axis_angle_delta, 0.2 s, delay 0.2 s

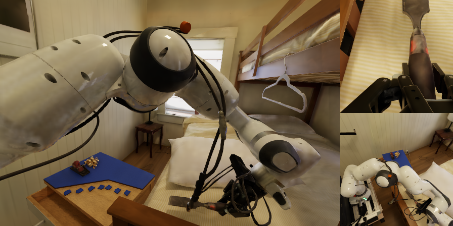R 475 -324 95, -12 58 -81, 97 24 2, 34. Camera 15 -280 538, 90 37 -24, 39 -92 7

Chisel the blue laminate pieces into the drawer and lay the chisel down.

position: -0.7 2.8 11.8; rotation: 0.35 -0.37 0.86 1.3; gripper: 0.0
